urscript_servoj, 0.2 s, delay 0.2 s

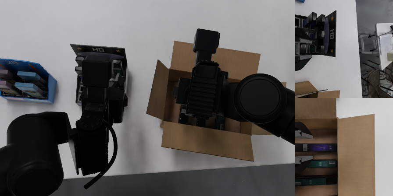R joints -73 -29 91 -81 -145 21 -68, 498 -82 113, 19 -3 -98, -17 -99 0, 35. L joints -57 45 -77 -111 100 18 65, 518 105 180, 71 -6 -70, -8 -100 0, 23. Camera 326 28 803, 24 -1 -97, 0 -100 0
servoj([-1.2655, -0.5062, 1.5872, -1.4220, -2.5252, 0.3648, -1.1952]) # right
rq_move(172) # right
servoj([-1.0003, 0.7822, -1.3428, -1.9410, 1.7399, 0.3189, 1.1400]) # left
rq_move(201) # left

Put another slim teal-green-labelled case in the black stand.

servoj([-1.2541, -0.4899, 1.6002, -1.3854, -2.5078, 0.3749, -1.1669]) # right
rq_move(173) # right
servoj([-1.0238, 0.7549, -1.3377, -1.8837, 1.7576, 0.3428, 1.1176]) # left
rq_move(231) # left
